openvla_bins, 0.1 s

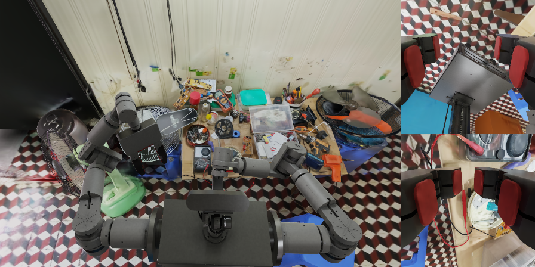R 85 202 1368, 3 11 99, 3 -99 11, 30. L -247 164 1261, 10 65 76, 88 -42 24, 106. Camera 1333, -1 -52 -85

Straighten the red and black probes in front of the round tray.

129 125 122 128 128 128 155 128 128 128 128 128 128 255
